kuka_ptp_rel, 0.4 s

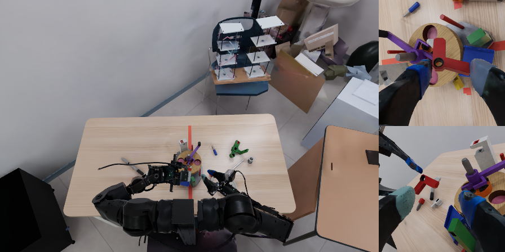R joints -12 53 -42 92 51 28 35, 226 -81 201, 66 75 1, 64 -56 -53, 47. L joints -29 -49 57 120 -14 -35 39, 241 20 194, 32 -57 -76, -87 13 -47, 36. Camera -131 -18 1224, 52 1 -86, -2 -100 -2

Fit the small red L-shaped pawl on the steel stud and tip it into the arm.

R: PTP_REL {A1 -0.15, A2 0.39, A3 -0.75, A4 5.00, A5 9.32, A6 -2.16, A7 -7.64}
R: GRIP(35.7)
L: PTP_REL {A1 -4.67, A2 -2.50, A3 7.46, A4 -1.93, A5 9.06, A6 3.71, A7 -12.64}
L: GRIP(23.5)
